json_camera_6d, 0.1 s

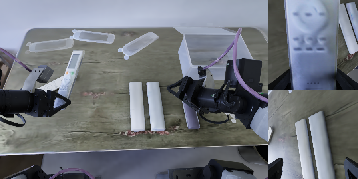R 144 15 510, -57 -9 82, 72 43 55, 80. L -223 36 470, 53 6 85, 84 7 -53, 52. Camera 557, 3 -47 -88
{"right": {"position": [0.144, 0.015, 0.510], "rotation": [0.406, -0.896, 0.179, 0.715, 0.434, 0.548], "gripper": 0.080}, "left": {"position": [-0.223, 0.036, 0.470], "rotation": [0.093, -0.996, 0.008, 0.843, 0.074, -0.533], "gripper": 0.052}}

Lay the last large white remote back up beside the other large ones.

{"right": {"position": [0.125, -0.002, 0.489], "rotation": [0.459, -0.863, 0.212, 0.591, 0.475, 0.652], "gripper": 0.080}, "left": {"position": [-0.192, 0.027, 0.454], "rotation": [-0.065, -0.998, -0.015, 0.813, -0.044, -0.581], "gripper": 0.037}}
